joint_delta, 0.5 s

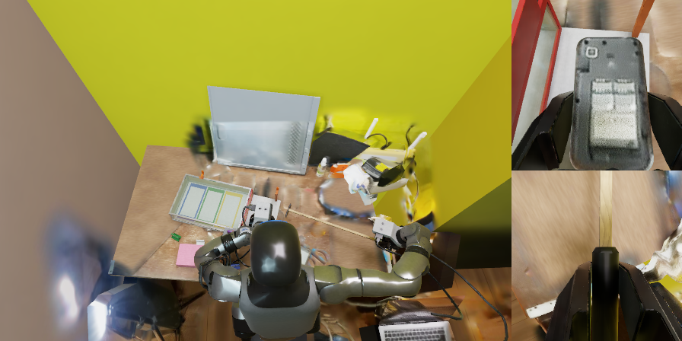R joints 20 -95 2 27 41 -20 69, 159 -373 111, 15 31 -94, 90 -44 0, 18. L joints -45 35 -54 -21 -89 30 77, 289 25 59, 69 -13 -71, -20 -98 0, 56. Camera -143 41 1156, 50 1 -87, -3 -100 -2

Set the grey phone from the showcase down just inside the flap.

R500500500500500500500482 L510492485516533489475459
